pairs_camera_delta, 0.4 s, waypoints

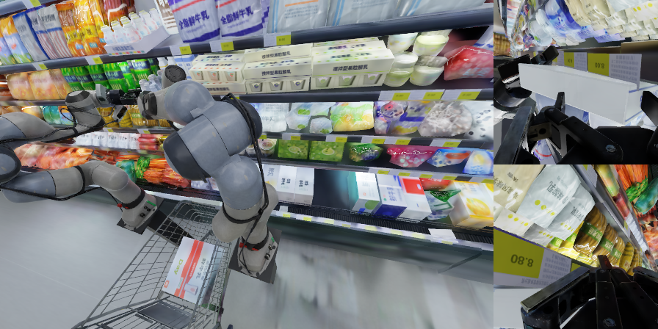R -385 -300 946, -41 3 91, -71 62 -34, 0. L -518 -360 964, 98 -13 14, -19 -64 75, 88. Camera 442, -18 -62 -76

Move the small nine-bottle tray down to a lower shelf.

R: position x=-6 y=+5 z=-3 rotation rx=+0.6 ry=-1.9 rz=+0.0 grip=-1 | L: position x=-13 y=-2 z=+7 rotation rx=+0.8 ry=-1.4 rz=-0.9
